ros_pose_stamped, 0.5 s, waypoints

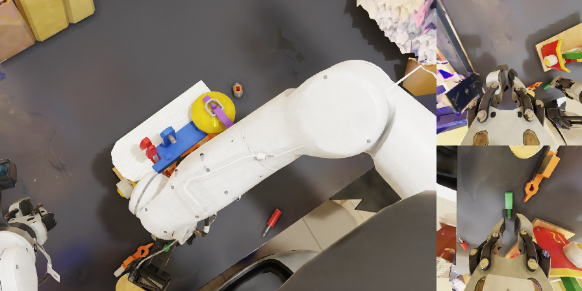R 328 76 33, -5 11 -99, 88 47 1, 19. L 476 246 178, 48 -17 -86, -34 -94 -1, 0. Camera 208 46 1001, 22 -15 -96, -56 -83 0
right_pose: {position: {x: 0.3278, y: 0.0760, z: 0.0329}, orientation: {x: -0.513, y: -0.856, z: -0.035, w: 0.053}}
right_gripper: {position: 0.0186}
left_pose: {position: {x: 0.4758, y: 0.2459, z: 0.1779}, orientation: {x: 0.951, y: -0.167, z: 0.258, w: 0.042}}
left_gripper: {position: 0.0000}

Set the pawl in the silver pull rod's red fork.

right_pose: {position: {x: 0.3259, y: 0.0783, z: 0.0156}, orientation: {x: -0.514, y: -0.855, z: -0.035, w: 0.056}}
right_gripper: {position: 0.0178}
left_pose: {position: {x: 0.4759, y: 0.2458, z: 0.1781}, orientation: {x: 0.951, y: -0.167, z: 0.258, w: 0.043}}
